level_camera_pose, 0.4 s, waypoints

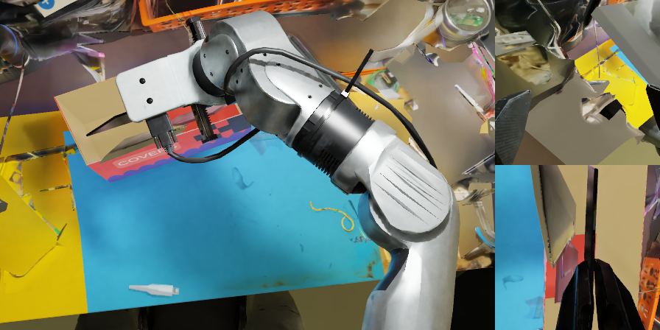R -12 729 199, -38 92 -1, -36 -14 92, 3. L -348 592 26, 40 59 70, 88 -4 -47, 82. Camera 846, 9 98 17, 100 -9 0
R497682300462592499464486592003 L413648257540559570588496453082

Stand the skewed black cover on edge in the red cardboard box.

R498684301467594498465489593000
